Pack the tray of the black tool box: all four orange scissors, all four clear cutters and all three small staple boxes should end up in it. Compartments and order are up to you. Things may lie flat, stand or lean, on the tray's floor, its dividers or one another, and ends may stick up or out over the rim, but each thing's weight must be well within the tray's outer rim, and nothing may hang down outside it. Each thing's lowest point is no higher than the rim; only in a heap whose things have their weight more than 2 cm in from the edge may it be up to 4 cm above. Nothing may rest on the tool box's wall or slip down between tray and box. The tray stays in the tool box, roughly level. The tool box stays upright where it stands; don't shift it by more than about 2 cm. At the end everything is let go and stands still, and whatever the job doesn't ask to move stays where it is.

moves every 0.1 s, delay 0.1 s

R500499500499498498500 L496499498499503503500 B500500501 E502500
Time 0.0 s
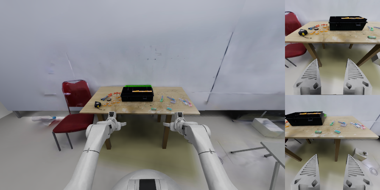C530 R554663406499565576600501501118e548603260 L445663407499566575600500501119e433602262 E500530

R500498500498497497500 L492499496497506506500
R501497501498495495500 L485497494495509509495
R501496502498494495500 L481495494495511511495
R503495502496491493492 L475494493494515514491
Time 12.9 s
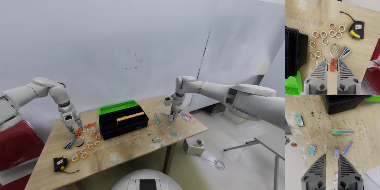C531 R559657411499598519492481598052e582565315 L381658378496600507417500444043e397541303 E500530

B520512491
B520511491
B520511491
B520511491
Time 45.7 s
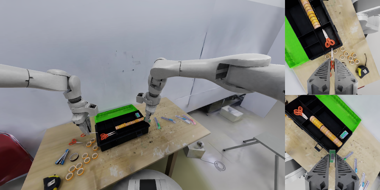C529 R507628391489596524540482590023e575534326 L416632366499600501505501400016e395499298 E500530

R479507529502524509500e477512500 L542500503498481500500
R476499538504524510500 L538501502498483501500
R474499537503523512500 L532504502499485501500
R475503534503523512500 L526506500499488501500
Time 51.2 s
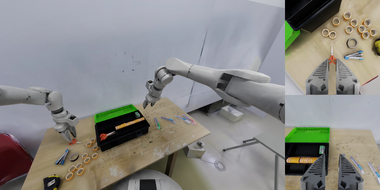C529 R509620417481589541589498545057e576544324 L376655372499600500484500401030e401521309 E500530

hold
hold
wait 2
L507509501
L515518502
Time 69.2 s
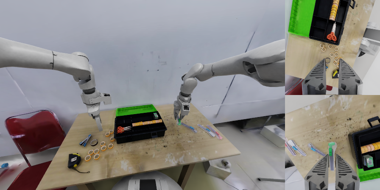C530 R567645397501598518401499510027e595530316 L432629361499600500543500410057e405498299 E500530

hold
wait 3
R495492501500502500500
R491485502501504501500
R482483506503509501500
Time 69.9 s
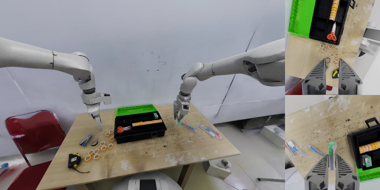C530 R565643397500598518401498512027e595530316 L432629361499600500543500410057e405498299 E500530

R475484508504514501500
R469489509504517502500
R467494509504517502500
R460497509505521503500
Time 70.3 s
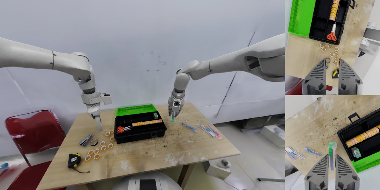C530 R555638399501598522405494531027e594527316 L432629361499600500543500410057e405498299 E500530

R452499509506524504500
R449500509507526504500
R447500508507526504500e468517512
R446501507507526505500e461521511
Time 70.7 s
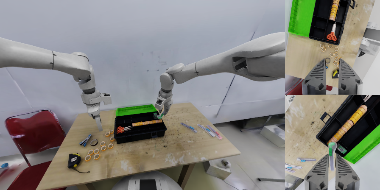C530 R535635403504595530422484560027e585529319 L432629361499600500543500410057e405498299 E500530

R447504505506527506500
R447503506506527507500
R446502507507526507500
R450503505507524507500
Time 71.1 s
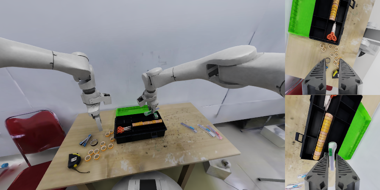C530 R513634406507593537452471583027e568537322 L432629361499600500543500410057e405498299 E500530

R453503503506522506500
R465513502504516505500
R471522500503511504500
R486532498501506502500
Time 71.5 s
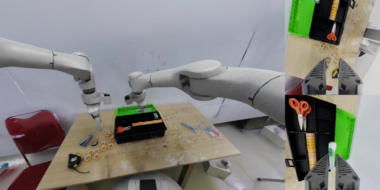C530 R497636408509590542478461589027e547546319 L432629361499600500543500410057e405498299 E500530

R494537496
R499532498
R500525498
R500513499
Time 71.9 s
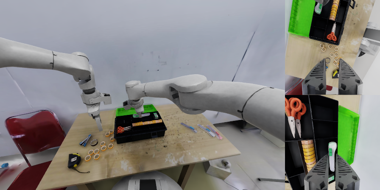C530 R494647408509590542483460590027e539554314 L432629361499600500543500410057e405498299 E500530

R500506499
R501502501
R502501501
R501501501
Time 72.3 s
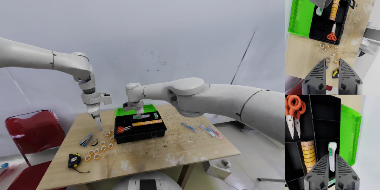C530 R494650407509591542482460590027e538556313 L432629361499600500543500410057e405498299 E500530

R502501501e498505498
hold
R502504497
R501500500
hold
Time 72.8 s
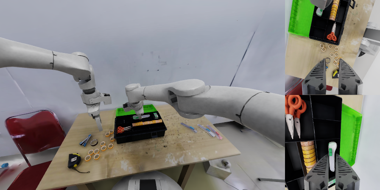C530 R494650407509590542482460590027e538557313 L432629361499600500543500410057e405498299 E500530

hold
hold
hold
R500500500500500500514
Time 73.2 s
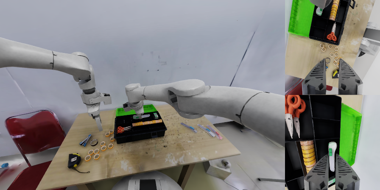C530 R494650408510590542482460590027e538557313 L432629361499600500543500410057e405498299 E500530

R500500500500500500506
hold
hold
hold
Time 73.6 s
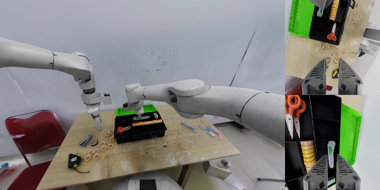C530 R494650408510590542482460590034e538557313 L432629361499600500543500410057e405498299 E500530

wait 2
R500493499
R499486497
R499473496
R500466494
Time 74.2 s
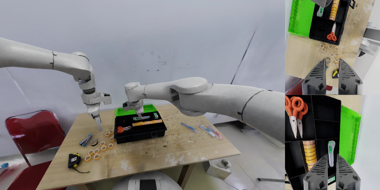C530 R494646406510590542481460590033e541555314 L432629361499600500543500410057e405498299 E500530

R511470496500503502500
R520478497500506503500
R537489497499509505500
R546497496498510507500
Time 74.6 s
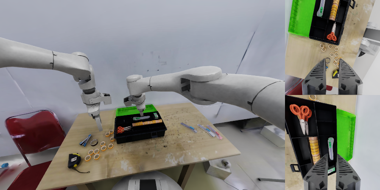C530 R498637403509591541487460591033e551549319 L432629361499600500543500410057e405498299 E500530

R563502496496514509505
R572505493495516510505
R577506492495517510507
R578507491494518509505
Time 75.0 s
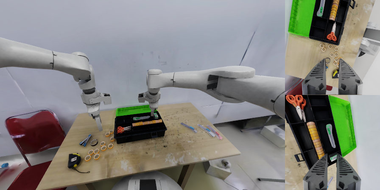C530 R520636402503594535509465593037e573549319 L432629361499600500543500410057e405498299 E500530

R577509491494518509506
R575510491494517509500
R573519490494517508500
R569526491494516508500
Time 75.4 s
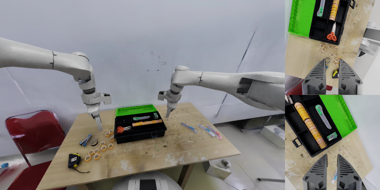C530 R549639399499596527535475590042e593552313 L432629361499600500543500410057e405498299 E500530

R567532491494516508500
R565534491494515507500
R563535490493515507500
R560534491493515507500
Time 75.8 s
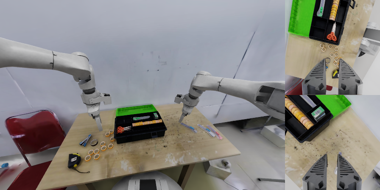C530 R574650396494598520556487582042e602556306 L432629361499600500543500410057e405498299 E500530

R551528493495513506500
R542523494496510505500
R527516497497507503500
R516511499498504502500
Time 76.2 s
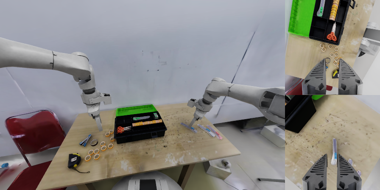C530 R594660394490598515570497572042e603560304 L432629361499600500543500410057e405498299 E500530

R504506499
R501503500
R498502500
R498502500
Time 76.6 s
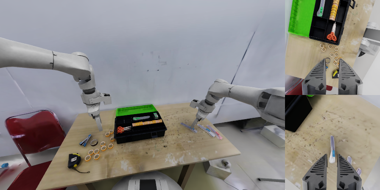C530 R597661394489598514572498570042e602560305 L432629361499600500543500410057e405498299 E500530

R498502500
R498501500
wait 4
R493507509
R487513517500499500500
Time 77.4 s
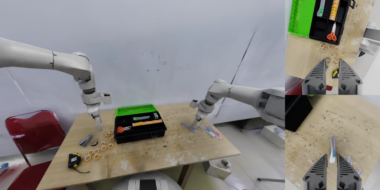C530 R596662394489598513571498570042e600561305 L432629361499600500543500410057e405498299 E500530

R488517512
R492518505
R498515499499499500496
R500510499
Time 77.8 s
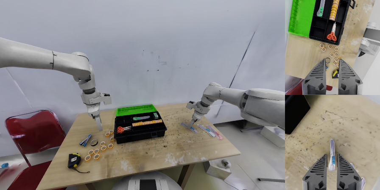C530 R593668398489598513571499571042e591564309 L432629361499600500543500410057e405498299 E500530

R500505500500500500495
R500504499500500499494e500502499
R501502499500501499495
R502501499500501500494
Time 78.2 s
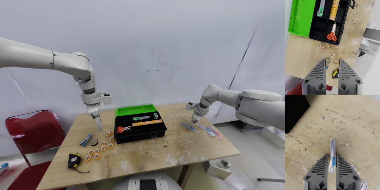C530 R593670398489598513570498572034e588565310 L432629361499600500543500410057e405498299 E500530

R502500499500501500494
R502500499499500500494
R501500500499500500494
R499500501500500500495e500500500
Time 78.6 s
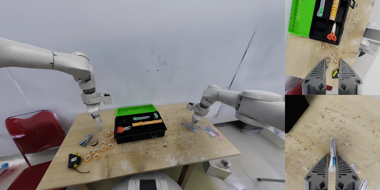C530 R593670397489599513570499571027e588565310 L432629361499600500543500410057e405498299 E500530

R499500501501500500495e505500498
R501493499500500500507
R503489497
R501477500
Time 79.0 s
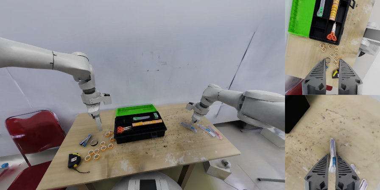C530 R593669398489598513570499571027e590564309 L432629361499600500543500410057e405498299 E500530

R502468502
R502472502
R502480502
R501490501
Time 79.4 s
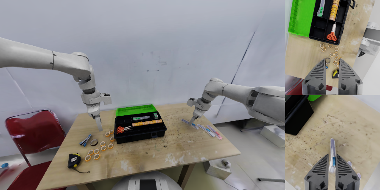C530 R593660398489599513570499571027e595561308 L432629361499600500543500410057e405498299 E500530

R501496501
hold
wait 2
R494495501500499500500
R487491501500497500500
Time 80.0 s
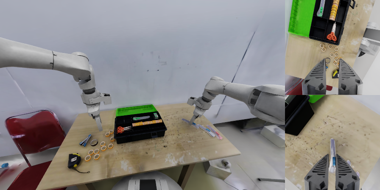C530 R593658398489599513570499572027e597559308 L432629361499600500543500410057e405498299 E500530

R470481502501492499500
R457473504502488499500
R445466506503485499500
R441463506503484499500
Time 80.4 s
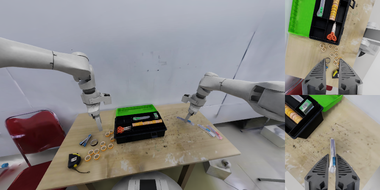C530 R580650398488598513561497580027e597556309 L432629361499600500543500410057e405498299 E500530

R435467506503483499500
R431472507503482500500
R427482506503481500500
R424489507503480499500
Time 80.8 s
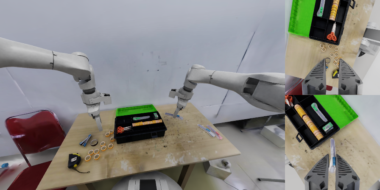C530 R556639399486598513541494591027e592552313 L432629361499600500543500410057e405498299 E500530

R422494505503480499500
R422494506504480500500
R423495505504480500500
R424495505504480499500
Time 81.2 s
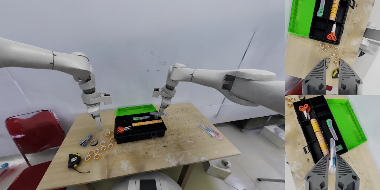C530 R527637400484598513516489598027e578550318 L432629361499600500543500410057e405498299 E500530

R433495504503483499500e452492507
R441496503502485500500e455492504
R455501505503489501500
R464509502502492501500
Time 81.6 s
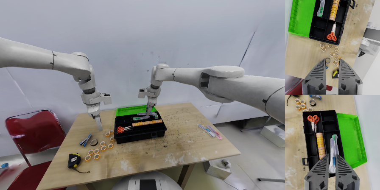C530 R505637402482598513494486599027e561549320 L432629361499600500543500410057e405498299 E500530

R480523499501495500500
R490532498
R496528498
R497521498
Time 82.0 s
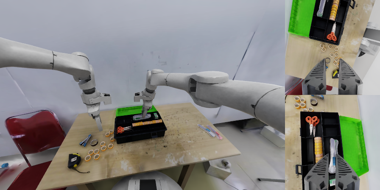C530 R499645402481597514489484598027e552553318 L432629361499600500543500410057e405498299 E500530

R497511499
R497505499
R498502500
R498502500
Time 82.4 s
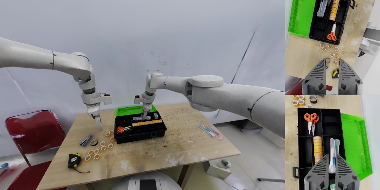C530 R498648402481597513489484598027e549555317 L432629361499600500543500410057e405498299 E500530

R498501500
R498501500
hold
hold
hold
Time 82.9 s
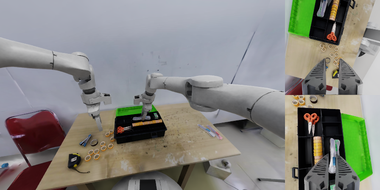C530 R498649402481597513489484598027e549555317 L432629361499600500543500410057e405498299 E500530

hold
R500500500500500500514
R500500500500500500509
R500500500500501500505
hold
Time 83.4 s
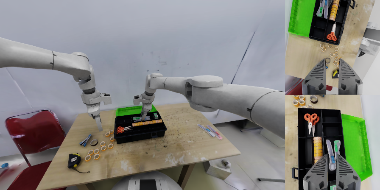C530 R498649402481597514488484598035e549555317 L432629361499600500543500410057e405498299 E500530

hold
hold
R501492499
R501484499
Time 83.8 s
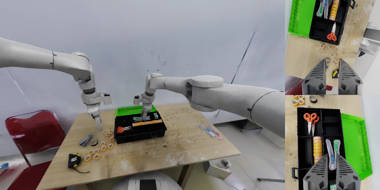C530 R498648402482597514489484598035e550555317 L432629361499600500543500410057e405498299 E500530

R505473499
R508467499500501500500
R521475499499505501500
R530485498499508501500
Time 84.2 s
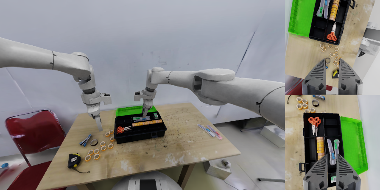C530 R500640401482597513490485598035e559550320 L432629361499600500543500410057e405498299 E500530

R549495496499512501500
R559498494499515501500
R571500492498518501505
R574502490498519502505e557498485
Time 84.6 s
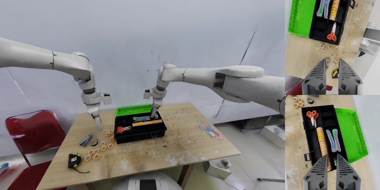C530 R519637399483597515506486599036e577548319 L432629361499600500543500410057e405498299 E500530

R576503490498519502507
R577503491498519501505
R575507491498519502500
R574513489498519502500
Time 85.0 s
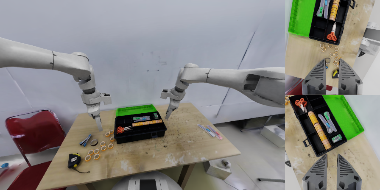C530 R547638396484597517532489594042e597548312 L432629361499600500543500410057e405498299 E500530

R574519488498518502500
R572522488498518501500
R571524488498518502500
R571524488498518502500e519515475
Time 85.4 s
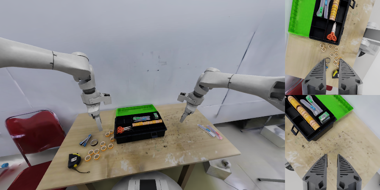C530 R575645392486597518554492584042e609552302 L432629361499600500543500410057e405498299 E500530

R572524489499518502500e516515477
R571527486498518502500
R570525487498517502500
R568522490499517502500
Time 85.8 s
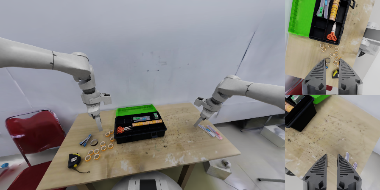C530 R602653389488597520573495568042e615556295 L432629361499600500543500410057e405498299 E500530

R557519491500515503500
R548517492500512502500
R532511495500508501500
R517506498500505502500
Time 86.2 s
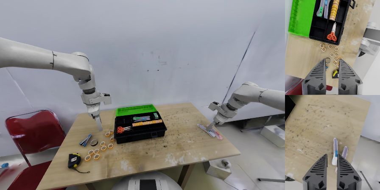C530 R625660386490597521585497553042e616559292 L432629361499600500543500410057e405498299 E500530

R504503501
R499501502
R496500502
R496500502
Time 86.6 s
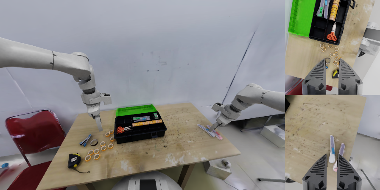C530 R628662385490597521587498550042e615560292 L432629361499600500543500410057e405498299 E500530

R496500502
R497500502
R498499502
hold
hold
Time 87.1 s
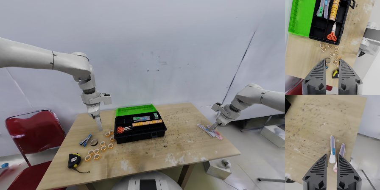C530 R628662385489597521587498550042e614560293 L432629361499600500543500410057e405498299 E500530

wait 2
R493506512500499500500
R487513524
R488519518
R493519507
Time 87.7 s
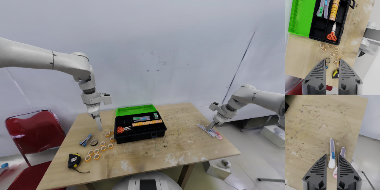C530 R625664391489597522587499550042e609562298 L432629361499600500543500410057e405498299 E500530

R500516498
R502512496
R502508497499499499495
R502506497499499499495
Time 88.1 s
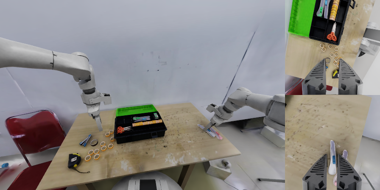C530 R624669392488597522586499550041e603564301 L432629361499600500543500410057e405498299 E500530

R501504497499499499494
R502503497499499499494
R502503497499499499495
R502502498499500499494
